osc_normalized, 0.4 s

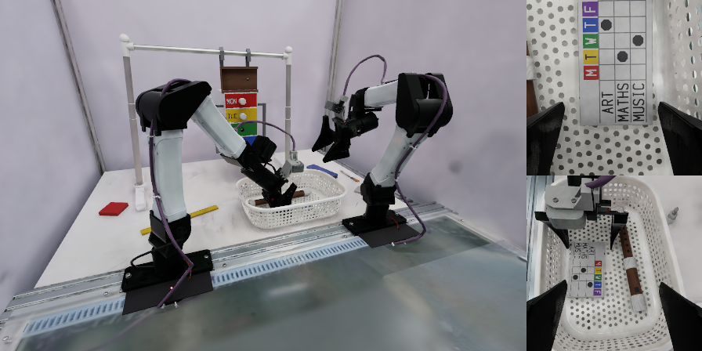R 167 -192 201, 13 93 -33, 99 -12 6, 89. L 139 -56 37, -8 -74 -66, -99 11 0, 89. Camera -499 243 456, 86 -30 -40, -33 -94 0

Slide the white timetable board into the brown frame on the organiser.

[0.000, 0.000, 0.000, 0.000, 0.000, 0.000, -1.00, 0.001, 0.001, -0.018, 0.000, 0.000, 0.000, -1.00]
